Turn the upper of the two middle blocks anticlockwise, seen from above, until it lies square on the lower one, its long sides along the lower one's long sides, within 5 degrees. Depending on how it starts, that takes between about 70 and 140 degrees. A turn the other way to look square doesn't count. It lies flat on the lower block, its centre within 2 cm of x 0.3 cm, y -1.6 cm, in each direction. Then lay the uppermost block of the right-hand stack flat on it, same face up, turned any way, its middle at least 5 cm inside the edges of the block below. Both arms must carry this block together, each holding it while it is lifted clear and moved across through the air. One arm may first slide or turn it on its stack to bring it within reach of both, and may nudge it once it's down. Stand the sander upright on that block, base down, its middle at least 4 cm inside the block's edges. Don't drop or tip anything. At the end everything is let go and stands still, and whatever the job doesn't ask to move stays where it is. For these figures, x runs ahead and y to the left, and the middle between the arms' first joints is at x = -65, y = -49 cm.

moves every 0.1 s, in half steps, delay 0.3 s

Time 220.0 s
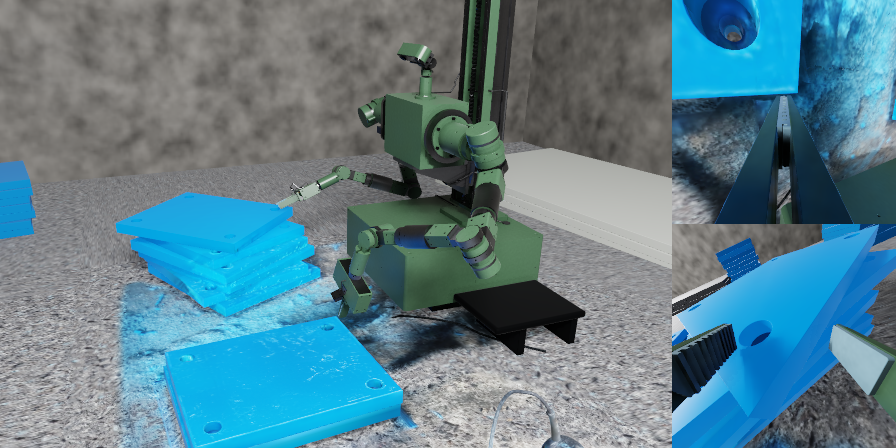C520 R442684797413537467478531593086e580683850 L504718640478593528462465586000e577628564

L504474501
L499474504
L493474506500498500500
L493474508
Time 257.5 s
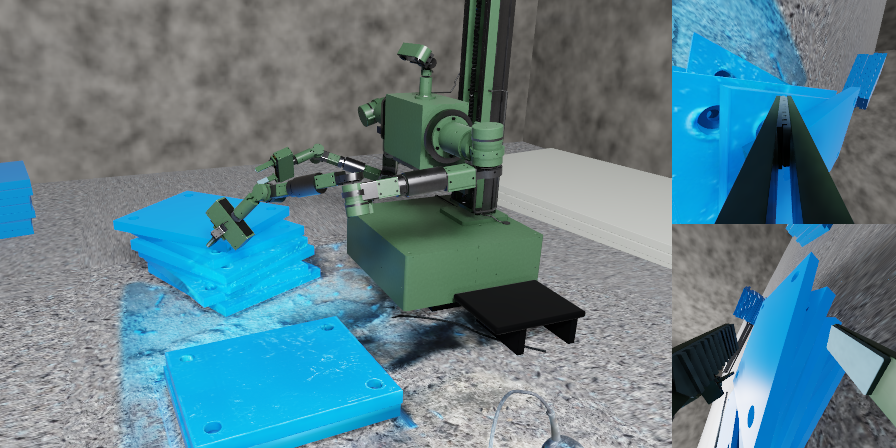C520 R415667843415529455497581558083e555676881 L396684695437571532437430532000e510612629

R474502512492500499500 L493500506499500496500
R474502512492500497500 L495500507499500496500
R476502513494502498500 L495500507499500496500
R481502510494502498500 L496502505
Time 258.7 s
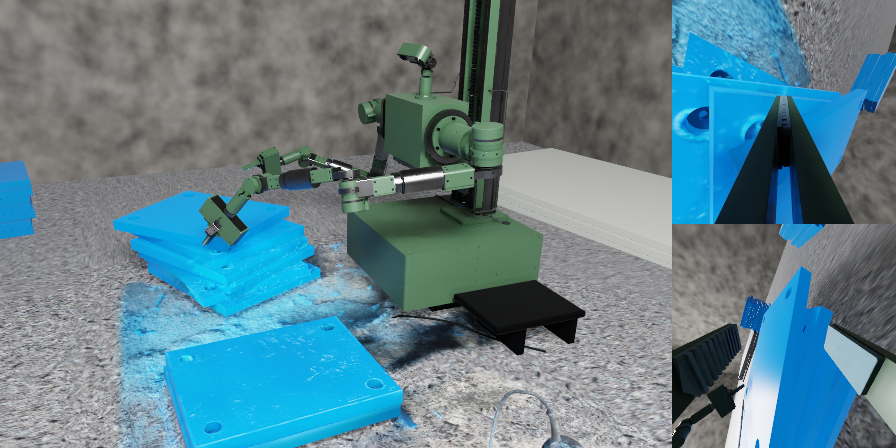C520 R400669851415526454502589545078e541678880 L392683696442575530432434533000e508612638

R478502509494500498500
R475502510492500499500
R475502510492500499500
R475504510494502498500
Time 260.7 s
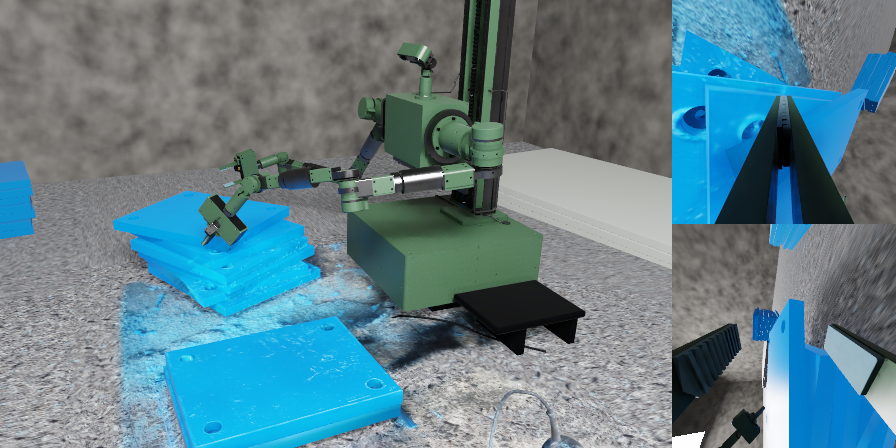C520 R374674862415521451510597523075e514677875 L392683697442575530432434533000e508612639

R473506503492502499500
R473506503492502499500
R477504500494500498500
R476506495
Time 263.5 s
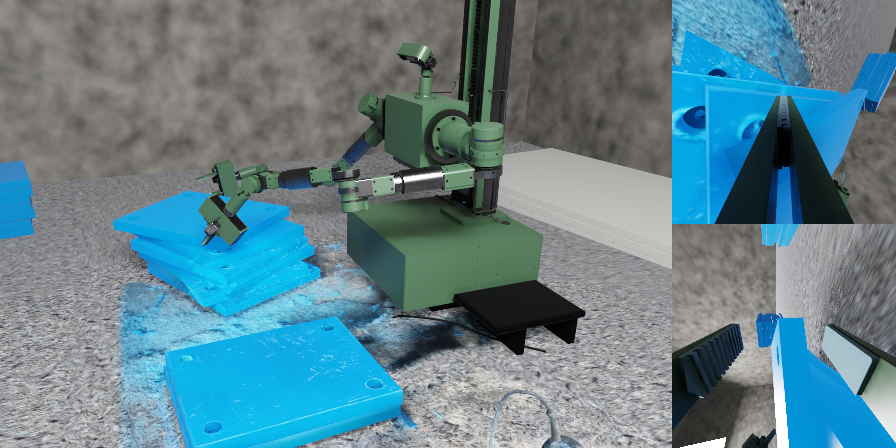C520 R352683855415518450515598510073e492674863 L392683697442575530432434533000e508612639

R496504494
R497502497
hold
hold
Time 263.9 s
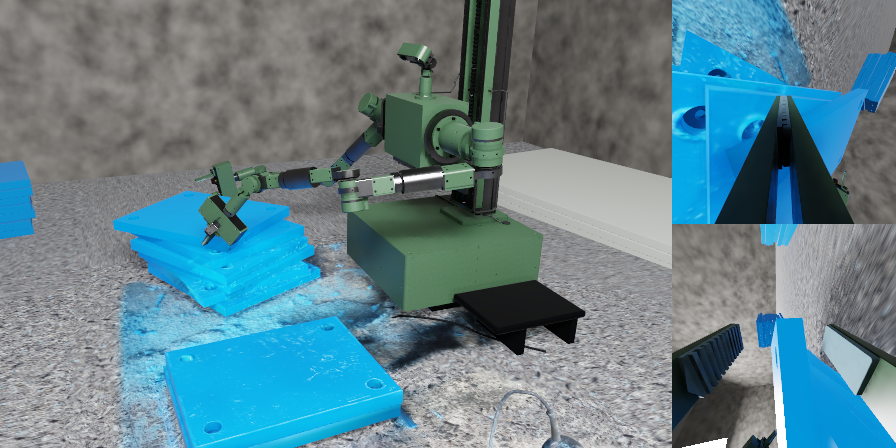C520 R350684854415517450515598509073e491673862 L392683697442575530432434533000e508612639

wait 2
L509508503
L516518508499500497500
L518522509
L514516507
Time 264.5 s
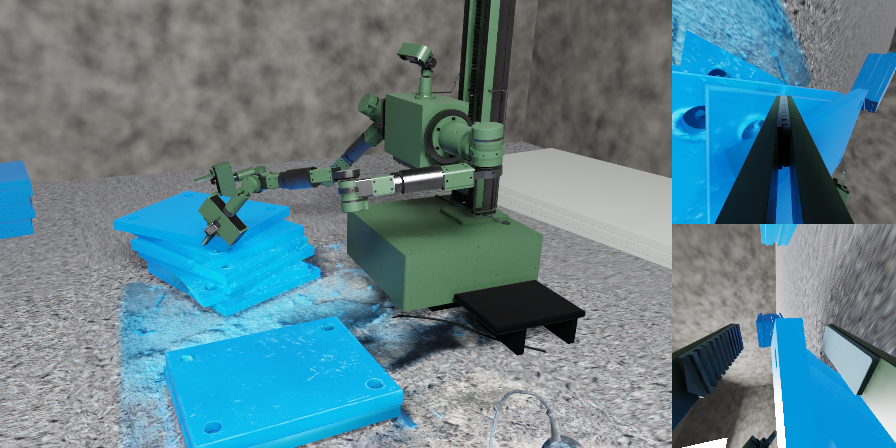C520 R350684854415517450515598509073e491673862 L393683698442575531432434532000e508613639

L514516507501502498500
L516518508
L517520511
L514516507
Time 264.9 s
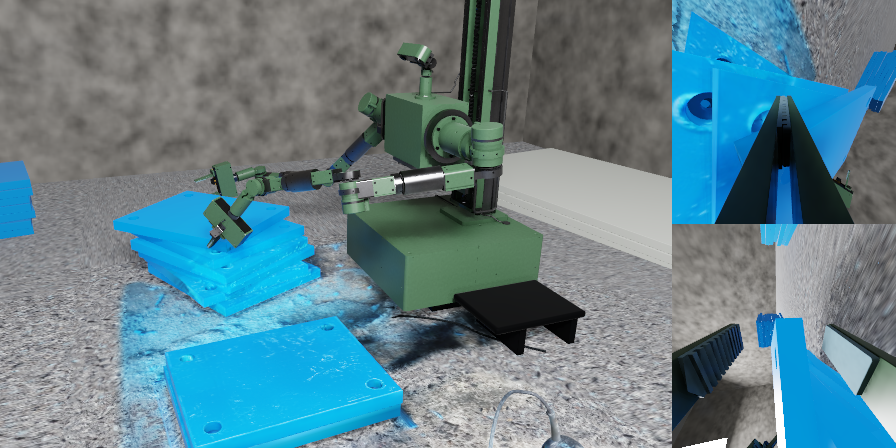C520 R350684854415517450515598509073e491673862 L396687700443577531431436533000e509613638

L509508510
L509502512
L510498512
L509494510
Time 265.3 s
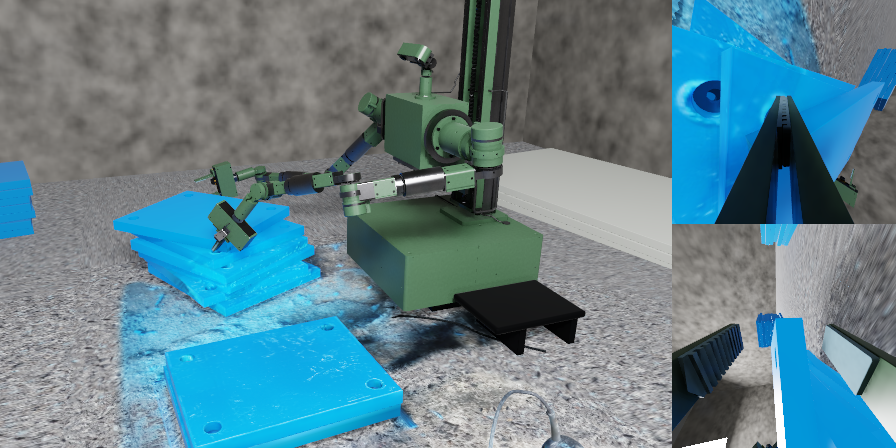C520 R350684854415517450515598509073e491673862 L399690701444577531431436533000e509614636

L510490508
L512488509
L515490506
L519492507503498499500
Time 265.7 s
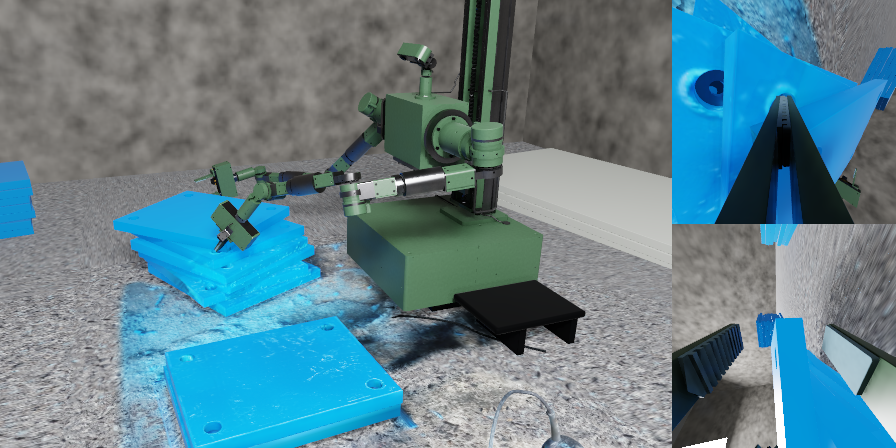C520 R350684854415517450515598509073e491673862 L401690703444577530431436534000e509613635

L519492507
L519494507500498500500
L521494508
L521492508500498500500
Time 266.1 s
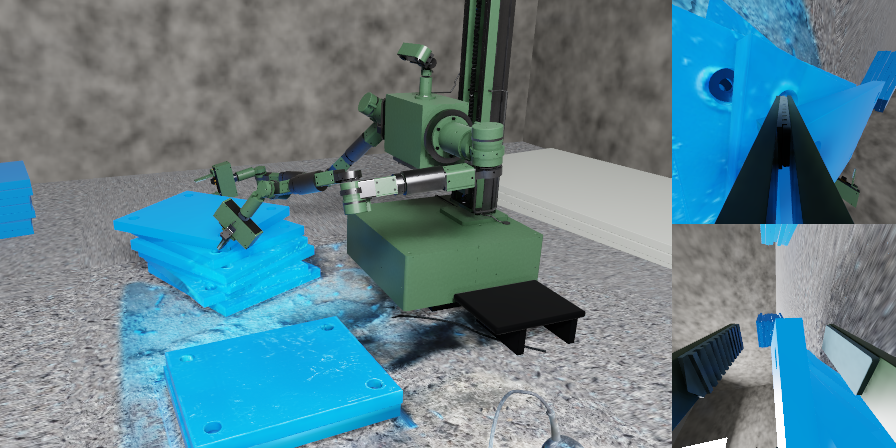C520 R350684854415517450515598509073e491673862 L404689702443577529430436532000e509611632

L521492508
L520492509500498500500
L520492509502496501500
L519494511
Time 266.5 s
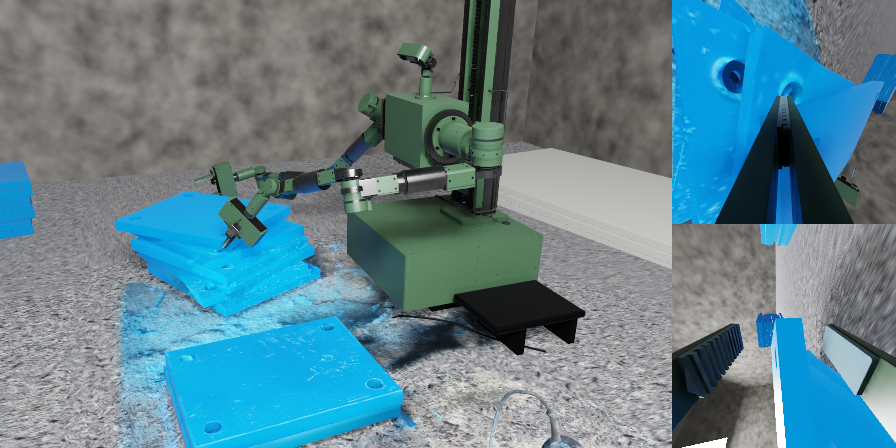C520 R350684854415517450515598509073e491673862 L408687703443577527429437531000e510610629

L514496509
L512496509500500500500
L514494509500498500500
L514492509
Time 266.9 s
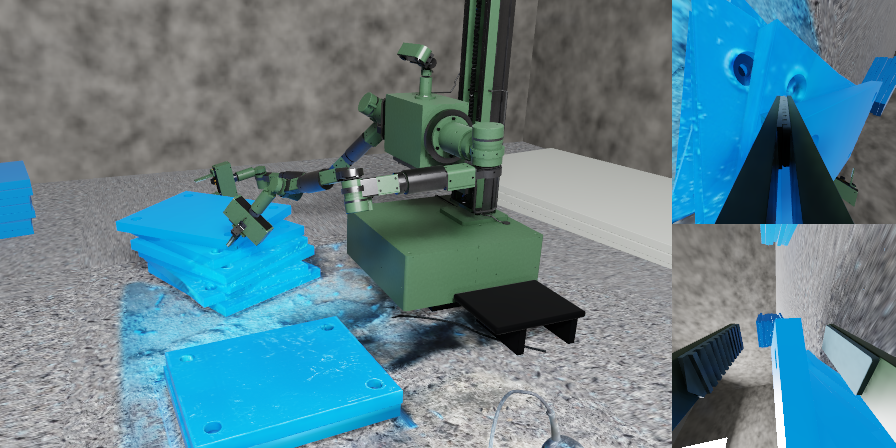C520 R350684854415517450515598509073e491673862 L411687703442577526429436530000e510609627

L509496510
L502498505
L497498501
L496498499
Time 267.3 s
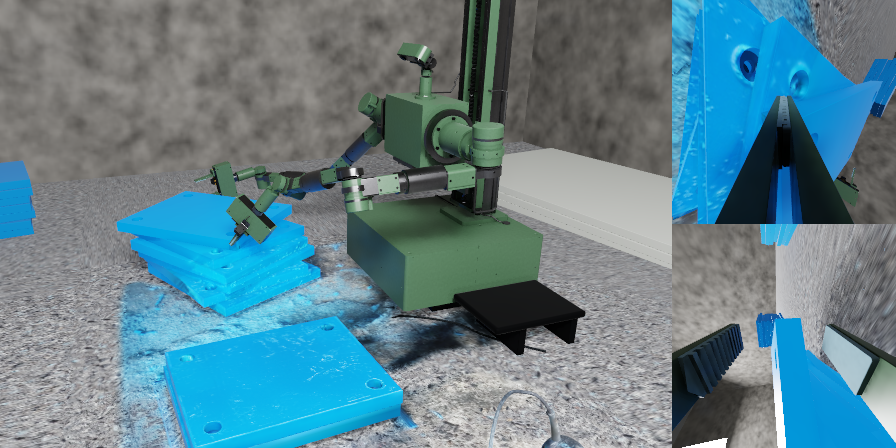C520 R350684854415517450515598509073e491673862 L413686704442577525428437529000e510608626

L496498499
L497500497
L495500496
L494500493
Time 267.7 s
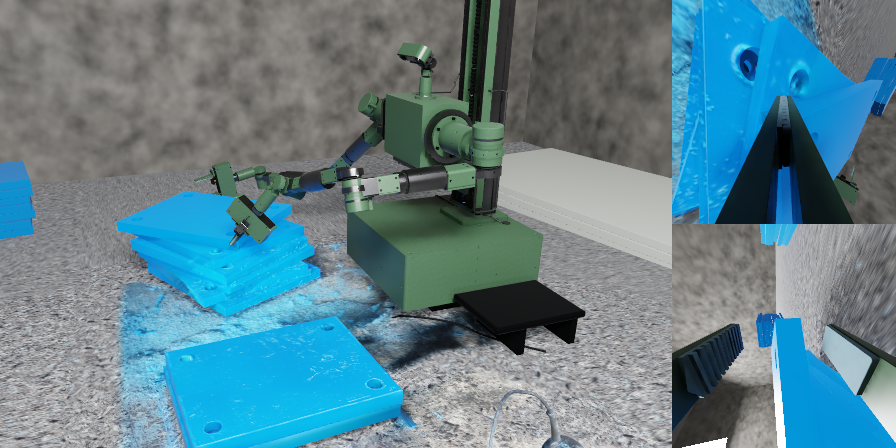C520 R350684854415517450515598509073e491673862 L413686704442577526428437529000e510608626

L494500493
L496500492
L496500492
L494500493
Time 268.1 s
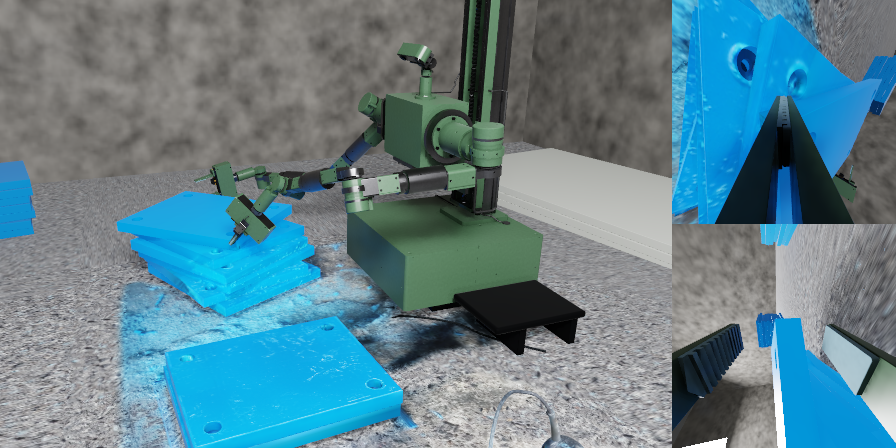C520 R350684854415517450515598509073e491673862 L412686704442577527429436529000e510608625

L494500493
L497500497
hold
hold
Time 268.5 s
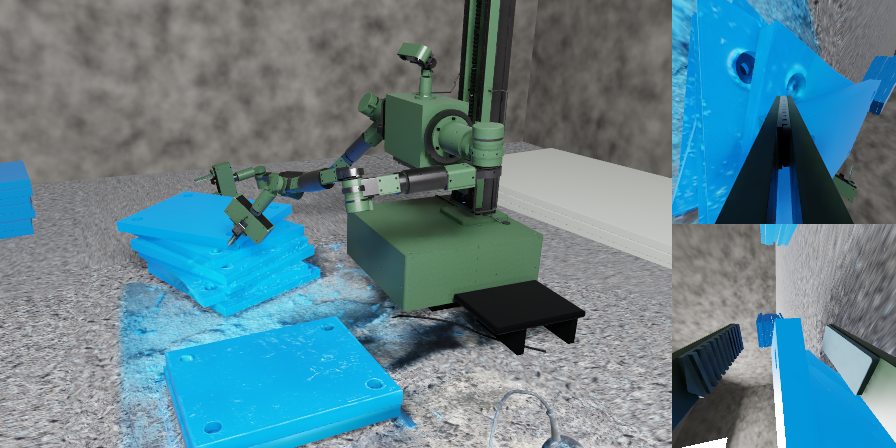C520 R350684854415517450515598509073e491673862 L411685703442577527429436529000e510608625

hold
L493508502
L486518503
L486518503
L487518506
L483520505503502499500
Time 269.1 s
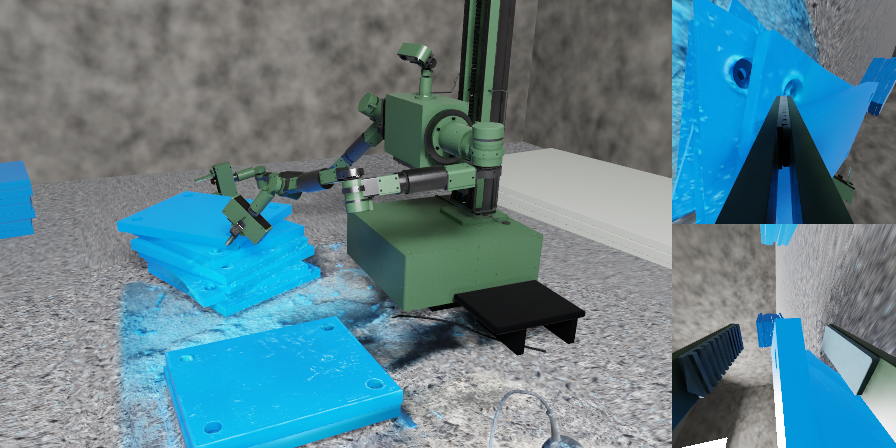C520 R350684854415517450515598509073e491673862 L409686702442577527429436529000e510609626

L487518506
L497508509
L503502514
L508496514
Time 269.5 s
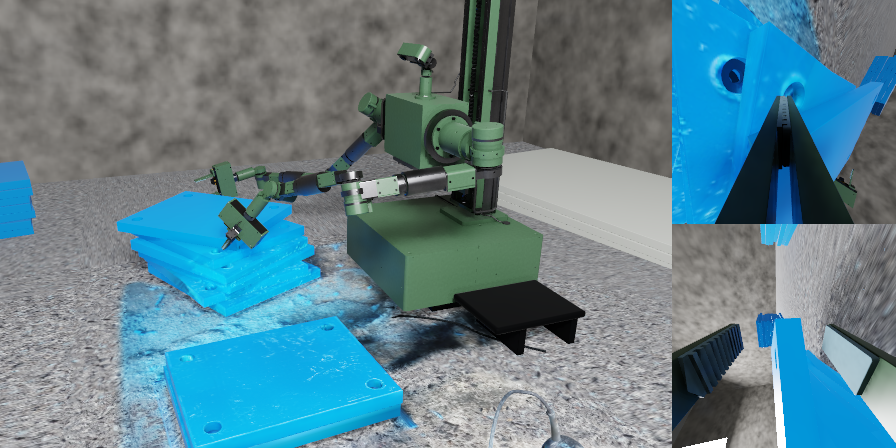C520 R350684854415517450515598509073e491673862 L406690703442577528429436529000e510612630

L510494512
L511490510
L512490509
L517492506500498500500
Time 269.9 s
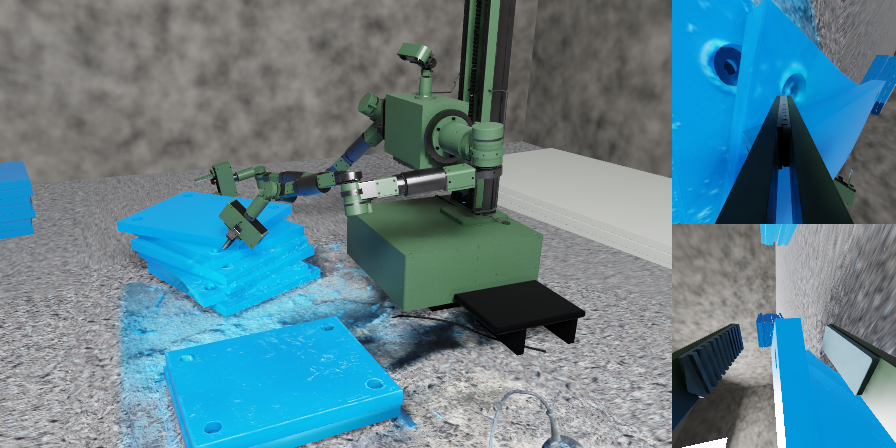C520 R350684854415517450515598509073e491673862 L407690706443577529429436528000e510612631

L519492505
L521492506497498501500
L523492508500496500500
L524492511
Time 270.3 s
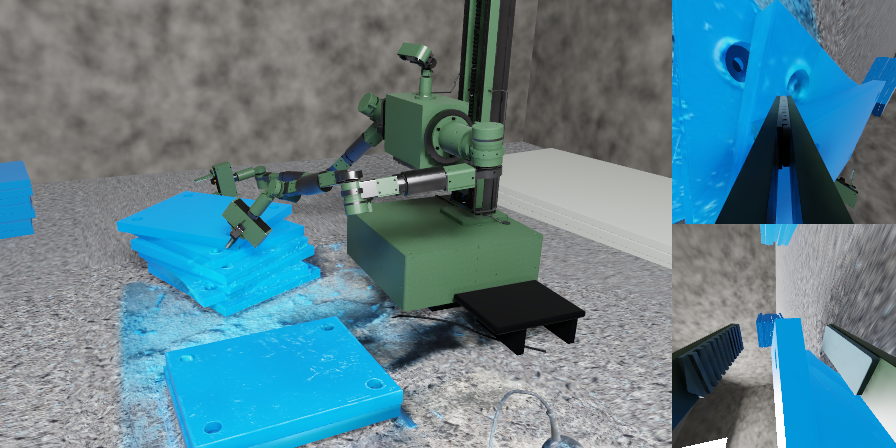C520 R350684854415517450515598509073e491673862 L410689705442577526428436528000e510611629

L523492513502498501500
L523492513
L523492513500498500500
L524492515503496499500
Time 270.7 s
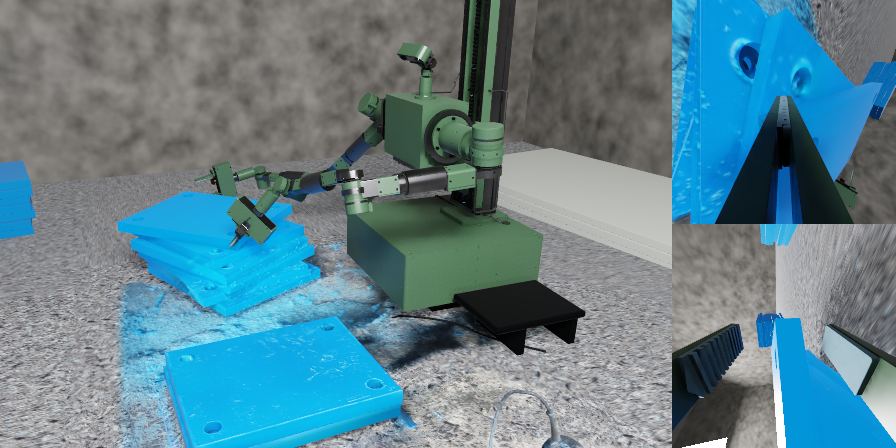C520 R350684854415517450515598509073e491673862 L413687705441577524428436527000e510610627

L524492515
L523492513502498501500e507526492
L523490513e509534493
L510496502
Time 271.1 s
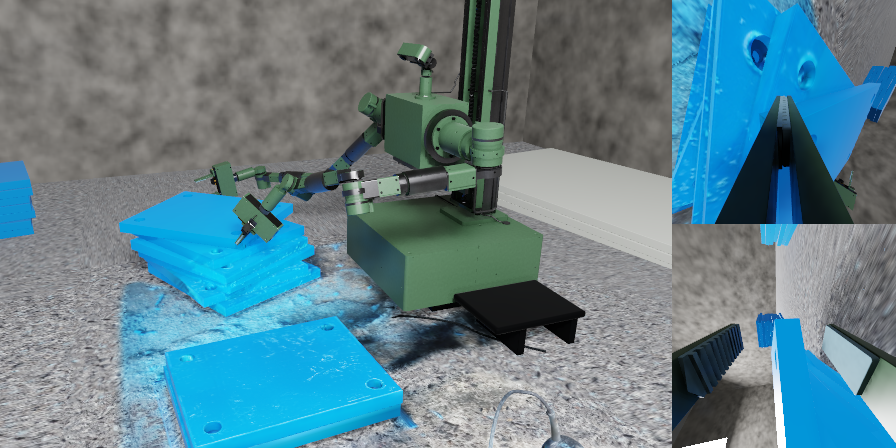C520 R350684854415517450515598509073e491673862 L418686706440577522427436525000e511611625

L495500490
L490500481
L490500481e506516489
L488510493e505524504
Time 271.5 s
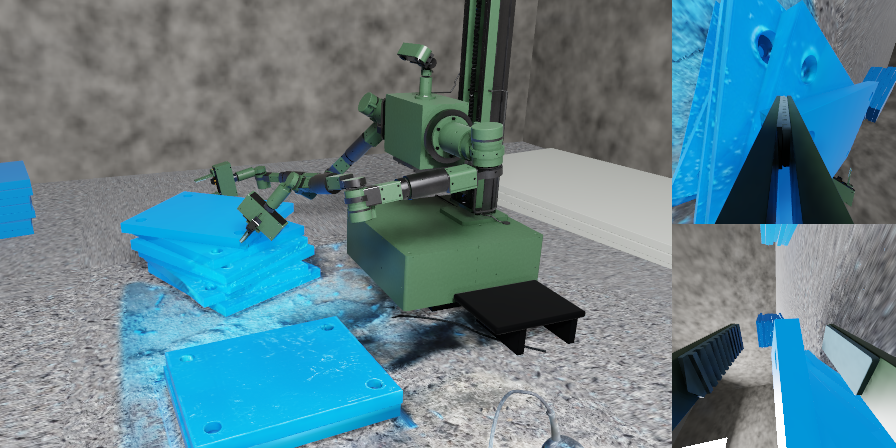C520 R350684854415517450515598509073e491673862 L421685707440577523427436524000e512615623

L485522501
L488520504
L489520507
L485522505
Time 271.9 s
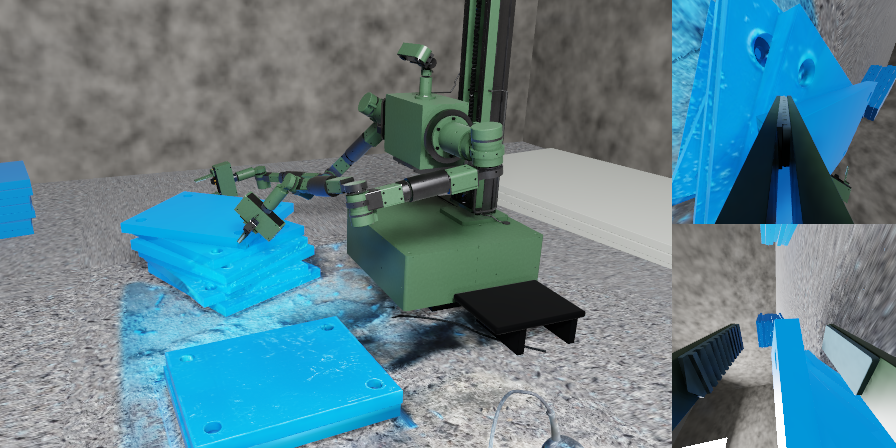C520 R350684854415517450515598509073e491673862 L418686706440576524427436523000e513617623

L488518504
L498508510
L503502514
L507498515
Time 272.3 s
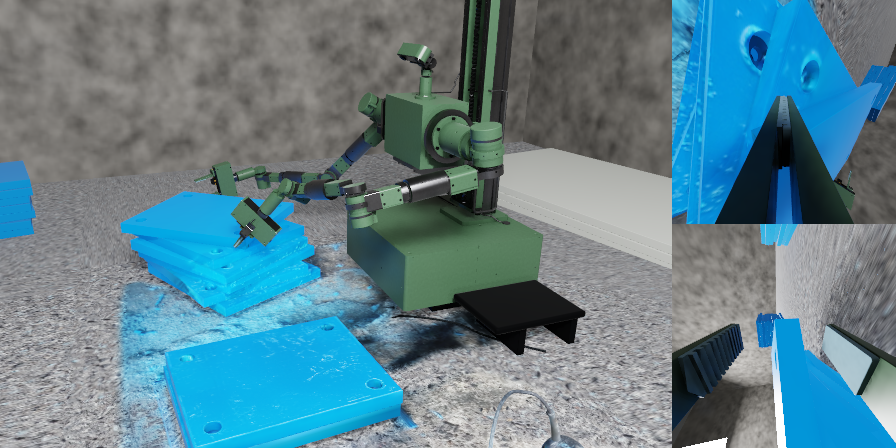C520 R350684854415517450515598509073e491673862 L415690706440576524427435523000e512619626

L510494512
L511490510
L511488510
L516490510
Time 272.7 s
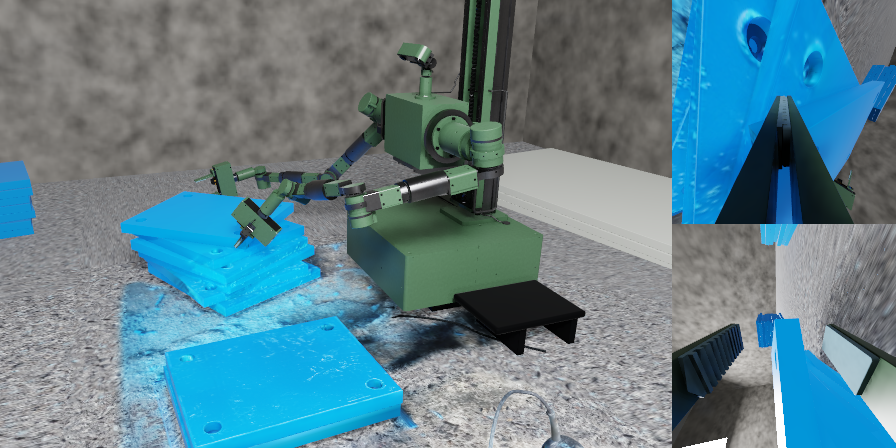C520 R350684854415517450515598509073e491673862 L416690708440576524427436523000e512619627

L521492512500498500500
L524492511e507524498
L524492515503498499500e510530497
L522494515
